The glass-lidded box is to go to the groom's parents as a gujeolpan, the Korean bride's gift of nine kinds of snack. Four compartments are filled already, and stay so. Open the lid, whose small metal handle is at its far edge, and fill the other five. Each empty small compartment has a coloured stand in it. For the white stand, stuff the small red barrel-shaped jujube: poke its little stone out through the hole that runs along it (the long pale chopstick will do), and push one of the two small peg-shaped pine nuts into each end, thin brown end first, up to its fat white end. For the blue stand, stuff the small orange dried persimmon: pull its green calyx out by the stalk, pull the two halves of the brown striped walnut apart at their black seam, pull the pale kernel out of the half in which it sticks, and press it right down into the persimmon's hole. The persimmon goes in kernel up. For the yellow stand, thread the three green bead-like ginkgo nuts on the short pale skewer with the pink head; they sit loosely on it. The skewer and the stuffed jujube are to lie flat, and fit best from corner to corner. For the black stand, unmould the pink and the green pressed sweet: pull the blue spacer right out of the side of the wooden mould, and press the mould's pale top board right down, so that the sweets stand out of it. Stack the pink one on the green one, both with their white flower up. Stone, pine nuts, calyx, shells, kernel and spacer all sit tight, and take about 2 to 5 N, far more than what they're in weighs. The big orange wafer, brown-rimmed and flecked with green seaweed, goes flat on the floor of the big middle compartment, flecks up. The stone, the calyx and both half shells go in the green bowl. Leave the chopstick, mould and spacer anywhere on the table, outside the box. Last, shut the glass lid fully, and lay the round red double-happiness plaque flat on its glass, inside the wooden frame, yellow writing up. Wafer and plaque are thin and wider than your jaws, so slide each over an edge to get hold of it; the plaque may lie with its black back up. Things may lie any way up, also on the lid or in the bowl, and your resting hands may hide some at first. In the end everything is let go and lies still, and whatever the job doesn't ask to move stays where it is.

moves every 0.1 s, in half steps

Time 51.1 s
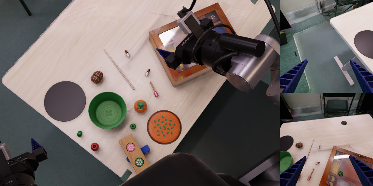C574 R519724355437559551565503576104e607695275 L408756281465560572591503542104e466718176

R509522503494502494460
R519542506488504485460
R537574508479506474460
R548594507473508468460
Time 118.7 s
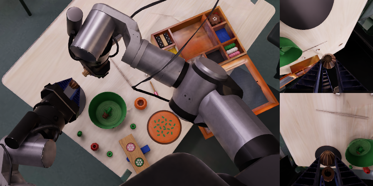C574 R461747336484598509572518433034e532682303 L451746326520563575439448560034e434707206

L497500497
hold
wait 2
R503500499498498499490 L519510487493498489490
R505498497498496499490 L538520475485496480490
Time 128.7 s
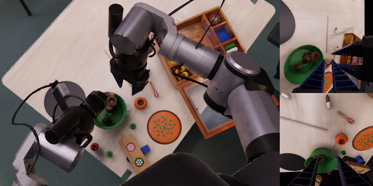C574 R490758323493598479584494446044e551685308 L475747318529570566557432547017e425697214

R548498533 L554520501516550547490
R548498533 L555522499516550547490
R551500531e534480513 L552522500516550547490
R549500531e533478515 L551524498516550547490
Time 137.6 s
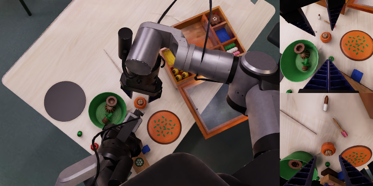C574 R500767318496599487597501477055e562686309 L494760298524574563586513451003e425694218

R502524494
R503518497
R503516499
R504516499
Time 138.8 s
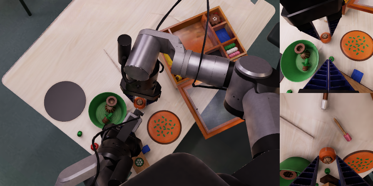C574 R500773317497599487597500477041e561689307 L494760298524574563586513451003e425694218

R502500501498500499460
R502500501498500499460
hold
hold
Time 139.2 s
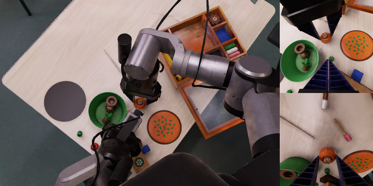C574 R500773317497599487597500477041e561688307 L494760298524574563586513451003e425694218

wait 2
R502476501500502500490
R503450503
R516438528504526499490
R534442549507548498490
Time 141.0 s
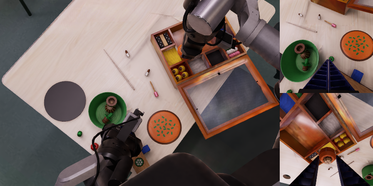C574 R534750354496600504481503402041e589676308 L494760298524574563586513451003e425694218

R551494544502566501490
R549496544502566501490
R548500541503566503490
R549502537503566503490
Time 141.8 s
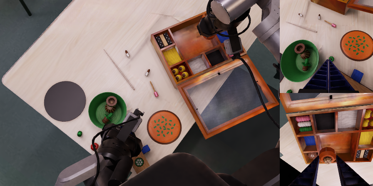C574 R555751370500599510405503468041e593679305 L494760298524574563586513451003e425694218

R545514523503566503490
R543516523503566503490
R544520521505566504490
R541522518505566504490
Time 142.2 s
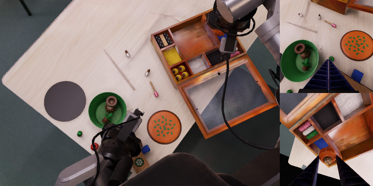C574 R565754374504599512401501517041e592681304 L494760298524574563586513451003e425694218

R534522511503556503490
R524518510503544503490
R510508508504524501490e485522493
R501502504502506501490e489518494
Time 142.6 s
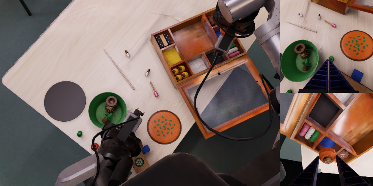C574 R569757376506599513409500541041e590684303 L494760298524574563586513451003e425694218

R496500501
hold
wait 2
R499514504497500501490
R499526504495500503490
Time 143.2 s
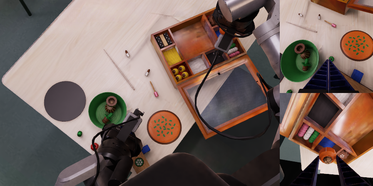C574 R569759376505599512409500541041e589685303 L494760298524574563586513451003e425694218

R497524501
R499518502
R499518502e482514498
R500518500e480516498
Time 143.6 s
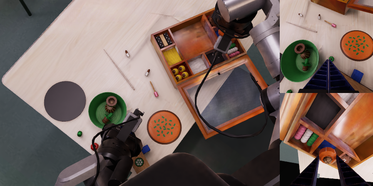C574 R569763376505599511409500541041e586687303 L494760298524574563586513451003e425694218

R496514499
R500510500
R500510500
R500510500
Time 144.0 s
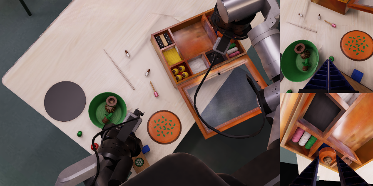C574 R569765376504599511409499542041e585688303 L494760298524574563586513451003e425694218

R500512500
R500508500e485510499
R498504499498498499514e487508500
hold
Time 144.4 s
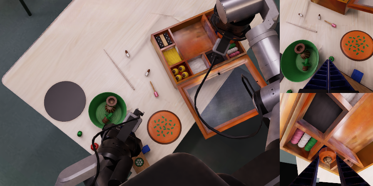C574 R569767376505599510409500541047e583689303 L494760298524574563586513451003e425694218

hold
R498500499500500500492
R498500499500500500492
R498500499500500500495
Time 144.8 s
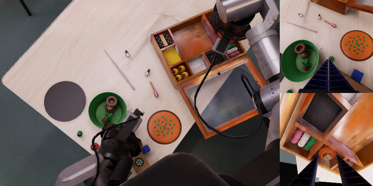C574 R569767376505599510409500541045e583689303 L494760298524574563586513451003e425694218

hold
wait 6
R502488501 L484498491492484493500
R502474501 L468494481484470484500
R501460503 L457492471478456476536
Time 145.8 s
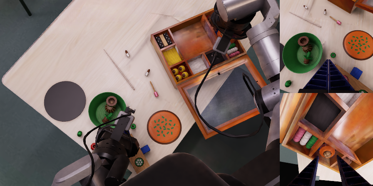C574 R569763376505599510409500541045e584688303 L489760296521577560593503464009e423694216

R501456503 L450492467474448470536
R495458496502498501500 L454494468471448467524
R489462490502494501500 L454494472471448467506
R471468474500486500478e507514485 L458496475471448465500e493508464
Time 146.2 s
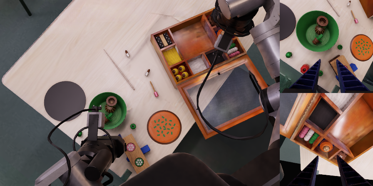C574 R567756374504599510407500538041e587688302 L480758289519584550597476504039e420694210

R458470463500482500478e506520481 L459500476471450465500e495510463
R444478452502476501486 L459504476470450463500
R442480447502474501500 L461504479470450463500
R437488441502472501500 L464506482471450461500
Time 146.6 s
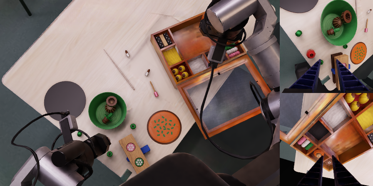C574 R556751364503599511402500522023e588692298 L473759284527588539579457543039e419695203

R435490443502472501500 L466506482473452461500
R435498441502472501500 L468510483473452460500
R437502441502474501500 L471512484472454457500
R438510439500474500500 L471514484473454455500
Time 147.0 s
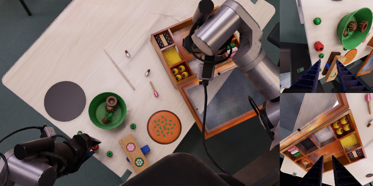C574 R543751352500599512400499503023e588696294 L468760281542585532545450574039e419696197

R437514441500472500500 L472514489473452455500e515520467
R438520444500472500500 L477518488473454455500e521526469
R440524445502474501500 L483518488476454452500
R440530445502474501500 L482520490478454451500
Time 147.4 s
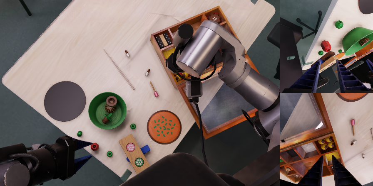C574 R530755340497599512401499484023e585700291 L464762279559573534501457590039e422700191

R442534445501474498500 L486520491478454451500
R444538448501476498500 L489522494480456451500
R443538450502476501500 L489524494481456449500
R452538455502478501500 L491526495483456448500
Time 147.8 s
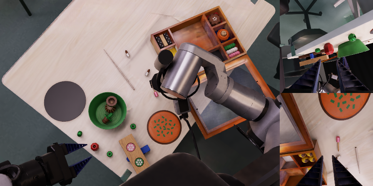C574 R519763330496599513405500468023e581704288 L462765278570555546460476589039e428705187

R461538460500482500500 L495528496483454448500
R470530471500488500500 L499526497487460456500
R479524480500490500500 L499524497491468463500
R490512492 L499514497496484480500
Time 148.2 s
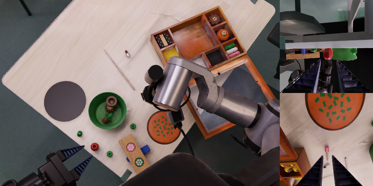C574 R513768324494599512409499460023e579706286 L461770278570538560436498576039e435710186

R499506497 L501508496498494493500
hold
hold
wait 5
R501512504
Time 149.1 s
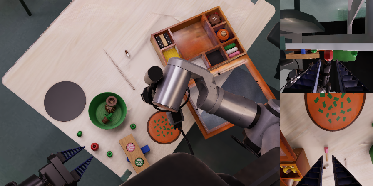C574 R513769324494599512409500459023e579706286 L461770278570537561434499575039e436711186

R500522506
R503524505
R503518505499502497500
R501514503
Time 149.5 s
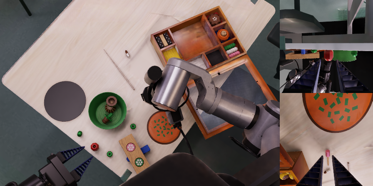C574 R513773325495599512408500460023e578706286 L461770278570537561434499575039e436711186

R497510503
R499510502
R499510502
R499512502
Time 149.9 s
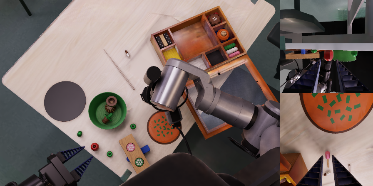C574 R513775325495599512408500460023e578707286 L461770278570537561434499575039e436711186

R499510502
R500504500500500500478
R500500500500500500478
R500500500500500500490
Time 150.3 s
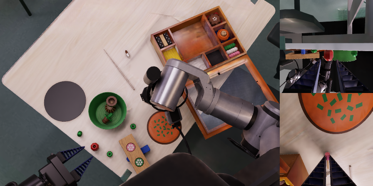C574 R513776326495599512408500460010e578707285 L461770278570537561434499575039e436710186

R501500498500500500491
R501500498500500500491
R501500498500500500491
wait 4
R500484500 L500494500484504492500
R500468500 L500486500470506484500
R496458505 L495480503456508479500
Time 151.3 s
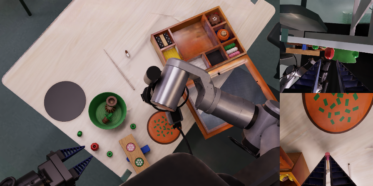C574 R514773325496599512408501460010e578706286 L462768278574540554436518575039e433709189

R496456505 L496480499445508475500
R497472503 L496480501441506482500
R496488505 L496484501437506486500
R499498504 L496486499437504492500
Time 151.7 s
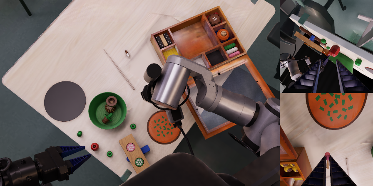C574 R513769325495599512408501460010e578706287 L462765278582548531444558559039e426703200

R499498504 L495490503438500496500
R499498504 L494492498438498503500
R499498504 L496494501437494507500
L496494501439492512500
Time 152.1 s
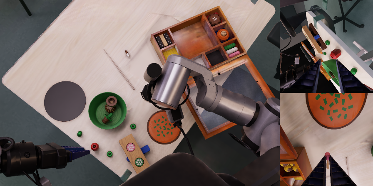C574 R513769325495599512408500460010e578706287 L461763277581557512442576529039e423697210

L494498500440490516500
L496500501441486519500
L495502503444482524500
L496504501447480527500
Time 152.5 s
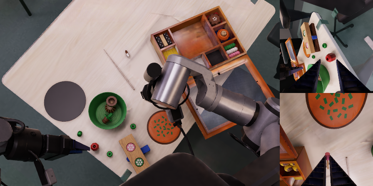C574 R513768325495599512408500460010e578705287 L460764277572569492431570482039e424691221

L497504501448480529500
L497506501453476533500
L495508503456472536500
L494512500460470539500
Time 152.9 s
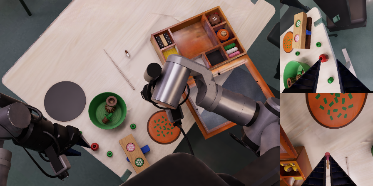C574 R513768325495599512408500460010e578705287 L460766277557580479425539446039e426687229

L495512503462470540500
L497510501470474534500
L495510503477478530500
L494506500488490517500
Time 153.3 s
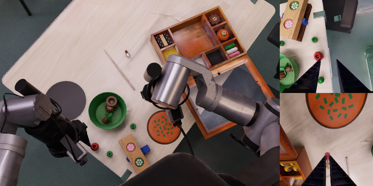C574 R513768325495599512408500460010e578705287 L460768278542586472431510428039e430685234

hold
L494498498
L496498499
L496498499
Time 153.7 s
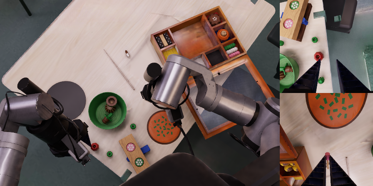C574 R513768325495599512408500460010e578705287 L460768278542586471431509428039e430684235

L496500501
hold
hold
hold
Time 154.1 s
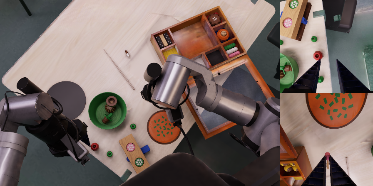C574 R513768325495599512408500460010e578705287 L459768278541586471431509428039e430684235

hold
L500500500509514490500
L503500499520526479500
L501502498528534471500
L503502499536540468500
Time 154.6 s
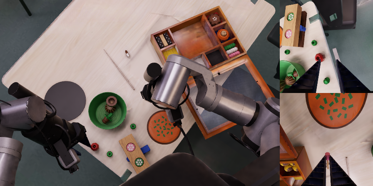C574 R513768325495599512408500460010e578705287 L459768278547584474422526444039e429685233

L502502501540540467500
L500502500542540468500
L500502500545538473500
L500502500546536475500
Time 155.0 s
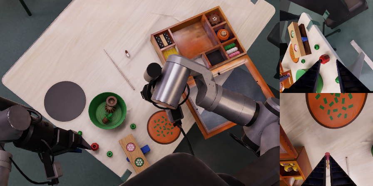C574 R513768325495599512408500460010e578705287 L460768278560578484420559489039e426689226

L502502501550536476500
L499504502552534477500
L498504499554532482500
L498502499556530485500
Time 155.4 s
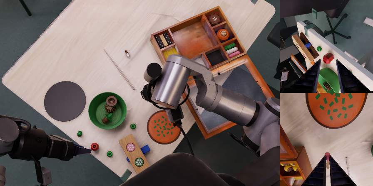C574 R513768325495599512408500460010e578705287 L460768278569573497433565536039e424692220

L500502500557530487500
L501502503558528490500
L499502502561526495500
L500502500561526499500
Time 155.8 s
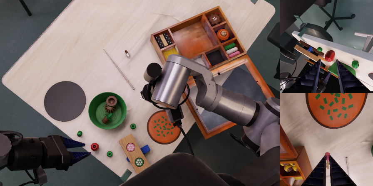C574 R513768325495599512408500460010e578705287 L461768279573567512449543574039e424696212

L500502500561524501500
L501502503562524504500
L497502501553518507500
L500502500542514506500
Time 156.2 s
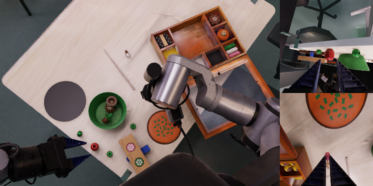C574 R513768325495599512408500460010e578705287 L461768279574562526463506593039e424700204

L498500499522506503500e511516480
Le509510490
L501496503
hold
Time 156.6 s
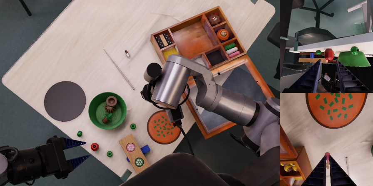C574 R513768325495599512408500460010e578705287 L461768279574561528464500593039e425702202

hold
L509508503
L516514508
L516516508
L511512506502498501500
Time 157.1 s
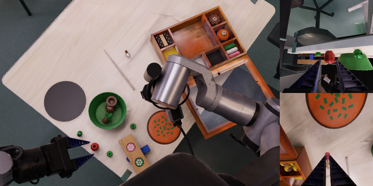C574 R513768325495599512408500460010e578705287 L463771281574561529464500593039e427703203

L508510507
L509510503
L509510505
L509510505
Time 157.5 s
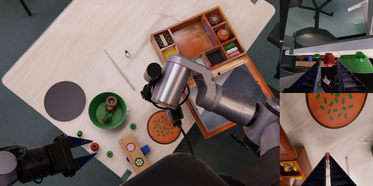C574 R513768325495599512408500460010e578705287 L465772281574560530463500593039e428704204

L509508505
L503504503500500500461
L499502502500500500461
L499500502500500500475
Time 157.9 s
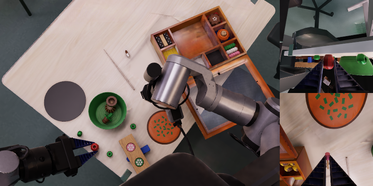C574 R513768325495599512408500460010e578705287 L466773282574560529463500593026e429704204

L499500502502500501475
L499500502502500501475
hold
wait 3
R494494504508484496491 L500494500
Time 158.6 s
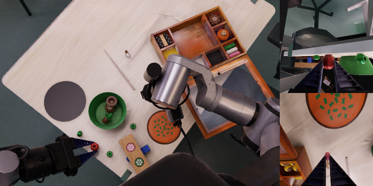C574 R513768325495599512408500460010e578705287 L466773282574560530463499593026e429704204

R489490509517468493491 L498490499
R479486512525452489491 L494484498
R477484511528444486491 L495478496
R475480513531442483491 L497474497
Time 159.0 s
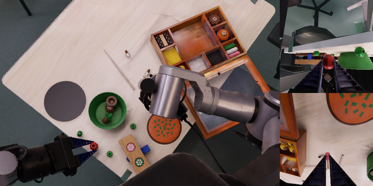C574 R510766328497596527426515435010e579703291 L466770282574560530463499593026e428703203

R475480511531442483491 L496472499
R472478508529442482491 L499472504496500501490
R472478508530444480491 L501472509
R470476507530444478491 L505470516493498502490
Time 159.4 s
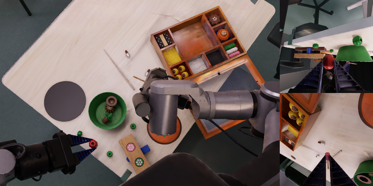C574 R505761332494588548466543417010e578699296 L466764283574561529462502592026e425702202

R471478505530444478491 L508470521491496503490
R470476503531444477491 L511470529491496503490
R470476501531444477491 L512470533489496503490
R467476498531446477491 L513472536488494504490
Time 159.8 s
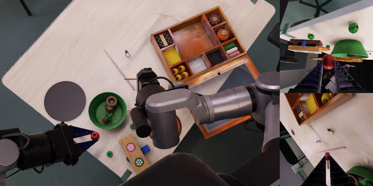C574 R500756333487578561503562422010e577695300 L468759288572564527458508590026e424700206

R470476496532448475491 L515474537488494504490
R468476494532446473491 L517478539485494506490
R468474494532448473491e497490509 L517482544485492506490
R467476491534448473491e496494505 L517490544487492506490
